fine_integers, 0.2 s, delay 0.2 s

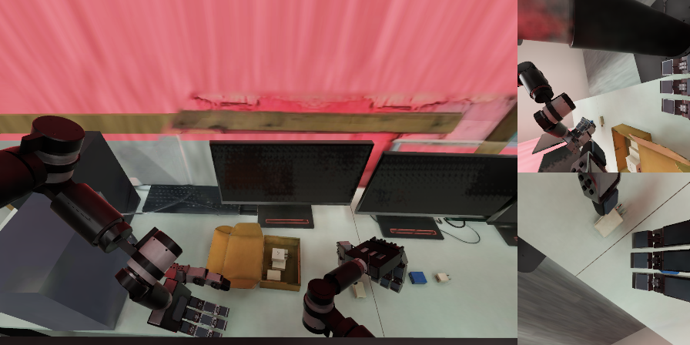R 333 -336 73, -50 -1 -87, 2 100 -2, 54, tips -113 -61 134, -117 -122 137, -92 -140 135, -68 -159 128. L 247 99 156, -12 -99 1, -54 6 -84, 114, tips -111 42 144, -162 175 129, -136 197 129, -109 215 122. Base. Camera 43 -1 882, 69 1 -73, 0 -100 0
33323,-33571,7349,-262,-26203,183,5351,-11267,-6062,13395,-11689,-12207,13699,-9157,-13993,13529,-6811,-15901,12816,24727,9912,15561,4316,-18795,18311,11400,-11088,4160,14401,-16153,17506,12919,-13625,19699,12924,-10858,21470,12177,0,0,0

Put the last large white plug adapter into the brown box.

33276,-33264,7248,-164,-26194,63,5237,-11267,-6062,13395,-11632,-12142,13714,-9178,-14020,13531,-6811,-15901,12816,24730,9912,15565,4325,-18801,18289,11400,-11159,4141,14401,-16124,17474,12937,-13609,19681,12934,-10870,21488,12180,0,0,1
